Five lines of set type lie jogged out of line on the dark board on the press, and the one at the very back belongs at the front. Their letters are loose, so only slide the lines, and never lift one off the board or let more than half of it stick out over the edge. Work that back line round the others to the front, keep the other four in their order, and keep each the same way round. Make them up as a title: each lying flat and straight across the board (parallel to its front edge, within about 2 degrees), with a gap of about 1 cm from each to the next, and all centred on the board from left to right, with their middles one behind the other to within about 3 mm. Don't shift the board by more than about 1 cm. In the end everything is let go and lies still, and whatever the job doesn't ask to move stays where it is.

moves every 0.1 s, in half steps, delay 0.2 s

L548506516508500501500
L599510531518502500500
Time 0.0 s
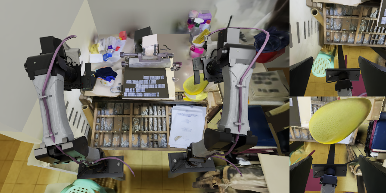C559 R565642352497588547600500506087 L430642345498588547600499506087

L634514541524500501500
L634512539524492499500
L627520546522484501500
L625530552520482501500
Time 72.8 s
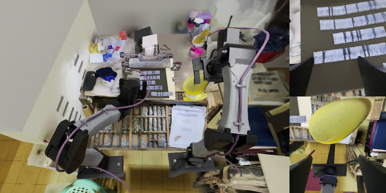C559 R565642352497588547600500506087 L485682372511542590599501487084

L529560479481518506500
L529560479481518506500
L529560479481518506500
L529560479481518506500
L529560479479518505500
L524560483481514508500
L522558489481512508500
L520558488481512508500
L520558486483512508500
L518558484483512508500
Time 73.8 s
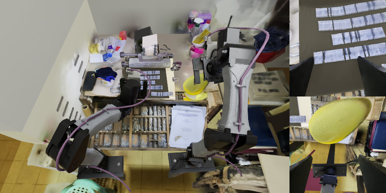C559 R565642352497588547600500506087 L486682372512542590599501487084

L518558484483512508500
L518558484483512508500
L518558484483512508500
L518558484483512508500
L518558484483512508500
L493564473480508512500
L469570462478506515500
L477528475489504509500
L489484493502504500500
L496460500504504500500
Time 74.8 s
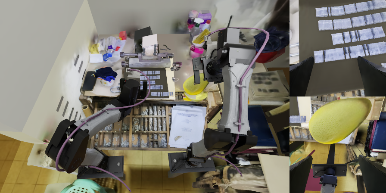C559 R565642352497588547600500506087 L485682371512542590599500487084

L500434500
L546448500502500498500
L594466504502496498500
L626492496498492500493
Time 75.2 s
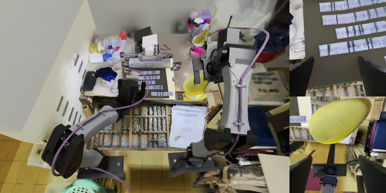C559 R565642352497588547600500506087 L484679369511545589599502486084

L626508490496486503493
L622494493500480500492
L623482497504476497500
L623482497507476495494
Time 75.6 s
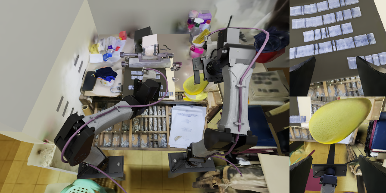C559 R565642352497588547600500506087 L504679366511549587599506484077

L624488495507476495500
L587514497504480497500
L552540501505484495500
L516546502502488498500
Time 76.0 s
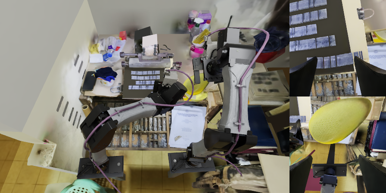C559 R565642352497588547600500506087 L526679363504549587599508491071

L508540501500494500500
L509552493492500501500
L510566487487504504500
L510578483483506506500
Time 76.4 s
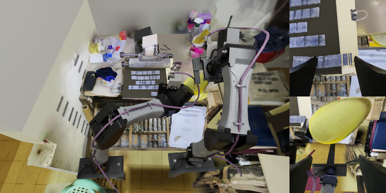C559 R565642352497588547600500506087 L529681364500547588600506497071

L511590477479508507500
L509588479479508507500
L509588479479508507500
L509586479479508507500
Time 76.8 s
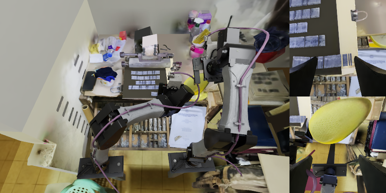C559 R565642352497588547600500506087 L529681364500546589600506497071

L509588479479508507500
L509586479479508507500
L509586479479508507500
L509586479479508507500
L509586479479508507500
L504568482485500506500
L500550486489492505500
L483544492491490507500
L470536498493492505500
L457538503491494507500
L443540501491496511500
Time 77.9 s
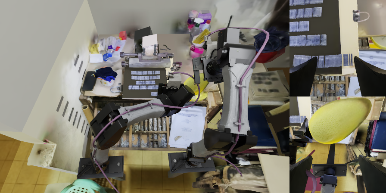C559 R565642352497588547600500506087 L529681364498546589600504501071

L435540502491496511500
L431540503491498511500
L433542502489498511500
L436542500489500511500
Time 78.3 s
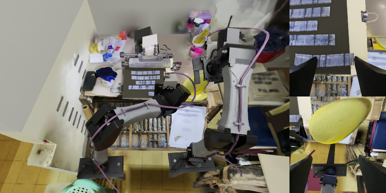C559 R565642352497588547600500506087 L523681364496546589600504502071

L442550499486500512500
L448560496484500516500
L460558495484500516500
L468558494486500514500
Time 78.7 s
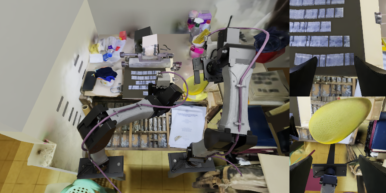C559 R565642352497588547600500506087 L516681365495546589600504504071

L470558494486500514500
L470558494486500514500
L470558494484500514500
L470558494484500514500
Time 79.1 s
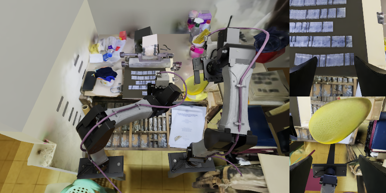C559 R565642352497588547600500506087 L515681365495546589600504503071

L470558494484500514500
L472556495486500514500
L478548497488498513500
L484542498491496511500
L468540498491498511500
L454538500491498511500
L440542498489498511500
L434544500488498513500
L440550497486498514500
L446558493484500516500
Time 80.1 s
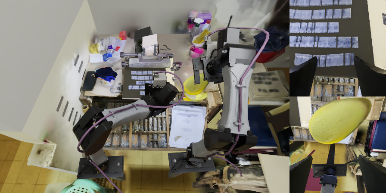C559 R565642352497588547600500506087 L511681365495546589600503505071

L459558491484500516500
L467558492484500516500
L471558492484500514500
L471556492484500514500
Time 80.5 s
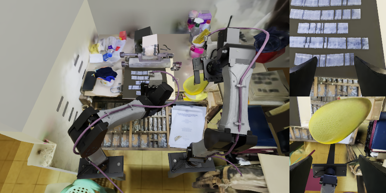C559 R565642352497588547600500506087 L507681366494546589600504505071

L471558490484500514500
L471558490484500514500
L471558492484500514500
L471558490484500514500
L467558490484504516500
L461558489486506516500
L463558489484506516500
L467558490484504516500
L473558493484502516500
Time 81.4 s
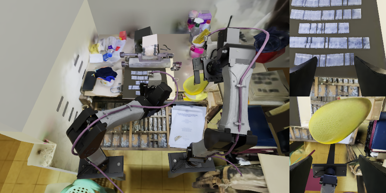C559 R565642352497588547600500506087 L506681365495545589600503504071

L473558491484502516500
L473558491484502516500
L473558493484502516500
L473558493484502516500
L473558491484502516500
L471556490484502516500
L469558492484502514500
L469558492484502514500
L471558492484500516500
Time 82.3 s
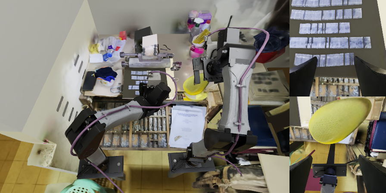C559 R565642352497588547600500506087 L506681365496546589600503502071

L473558491486500516500
L473556491486500516500
L473558491486500516500
L473558493486500516500
L473556493486500516500
L473558491486500516500
L506562485483506510500
L539568479481512506500
L537532491489508505500
L530494504500502500500
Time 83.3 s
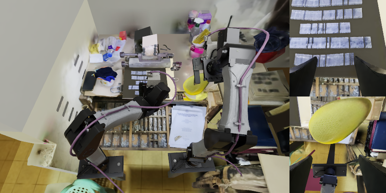C559 R565642352497588547600500506087 L506681366496546589600504502071

L526468501
L524442499501504494500
L497404512493504491508
L469376522485504488508
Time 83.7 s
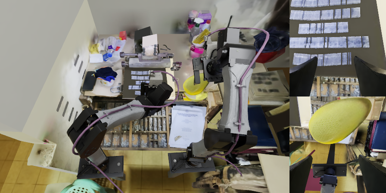C559 R565642352497588547600500506087 L507680365495547588600507502070

L455362535482504484513
L454364543480504481509
L483412526486508484505
L506458515493512489500
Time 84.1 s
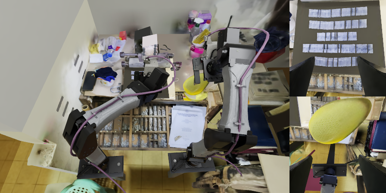C559 R565642352497588547600500506087 L499664368493557582600507504084

L512492500495510495500
L503492492499506496500
L500490496
L500490496
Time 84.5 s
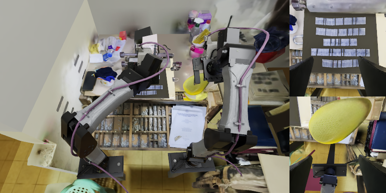C559 R565642352497588547600500506087 L497656370497559580600501502086

L500492496
L500494496
L500494498
L500494498
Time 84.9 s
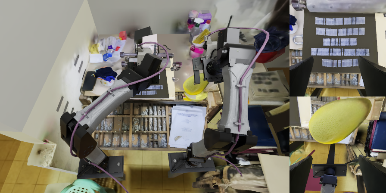C559 R565642352497588547600500506087 L497655370498559580600500502086

L500496498
L500494498
L500494498
L500494498
L500494498
L500494498
L500496498
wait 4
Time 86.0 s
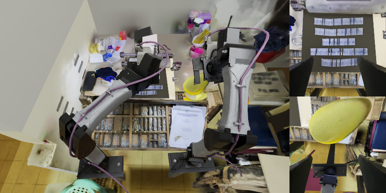C559 R565642352497588547600500506087 L497654370500559581600499501086

hold
hold
hold
hold
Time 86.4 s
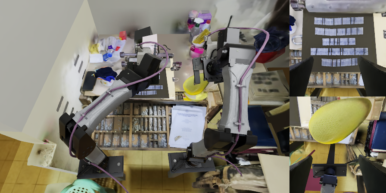C559 R565642352497588547600500506087 L497655370500559581600499501086

hold
hold
hold
hold
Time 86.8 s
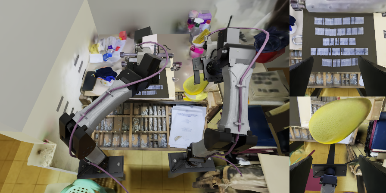C559 R565642352497588547600500506087 L497655370500559581600500501086

hold
hold
hold
hold
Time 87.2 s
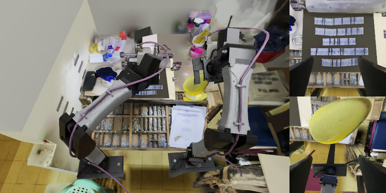C559 R565642352497588547600500506087 L497655370500559581600500501086

hold
hold
hold
hold
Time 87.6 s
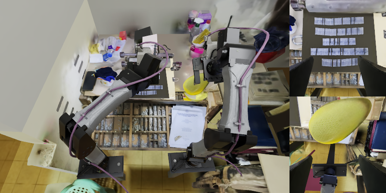C559 R565642352497588547600500506087 L497655370500559581600500501086

done
